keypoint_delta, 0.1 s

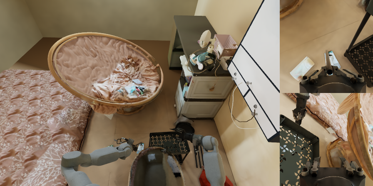R 249 1085 586, -75 43 50, 2 -74 67, 47. L -41 1301 565, 23 85 47, 90 0 -43, 13. Camera 1489, 0 73 69, 100 0 0

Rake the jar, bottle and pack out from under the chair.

R500500500500504497501497503 L503479507488501505512501494
